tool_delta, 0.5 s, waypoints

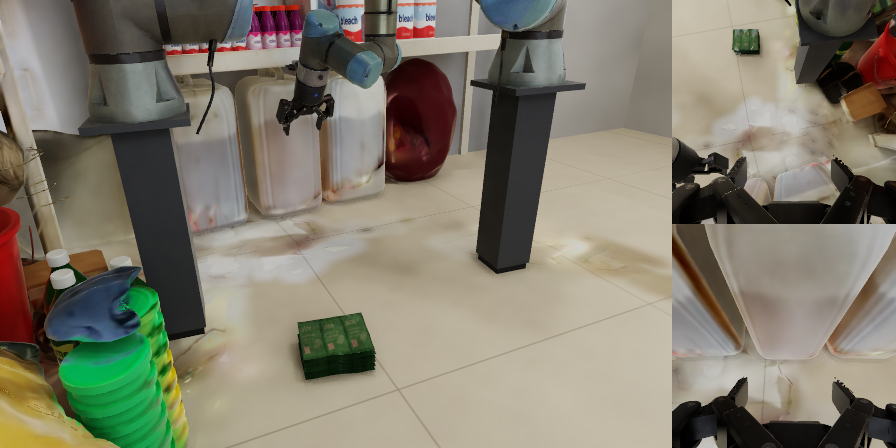R -100 279 1223, -22 85 47, 90 0 43, 88. L -288 14 1090, 3 99 -16, -98 0 -18, 88. Camera 576, -1 42 91, 100 3 0

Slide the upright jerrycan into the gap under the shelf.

done
